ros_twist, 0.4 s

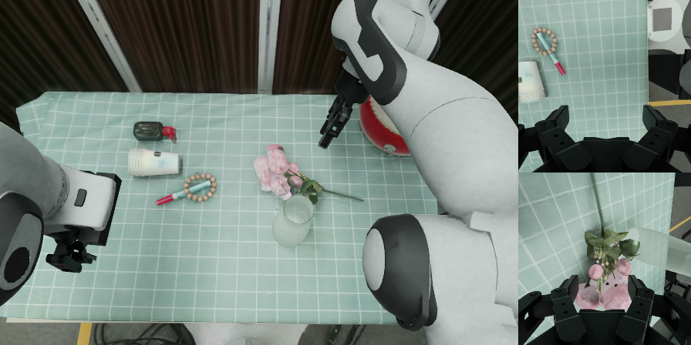R 610 -153 147, -54 32 -78, -79 14 60, 58. L 327 248 295, -3 -1 -100, -100 1 3, 85. Camera 227 -22 896, 35 2 -94, 8 -100 1

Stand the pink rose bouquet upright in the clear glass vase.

right_twist: {linear: {x: -0.004, y: 0.013, z: -0.025}, angular: {x: -0.03, y: 0.09, z: 0.04}}
right_gripper: {position: 0.058}
left_twist: {linear: {x: 0.000, y: 0.000, z: 0.000}, angular: {x: 0.00, y: 0.00, z: 0.00}}
left_gripper: {position: 0.085}
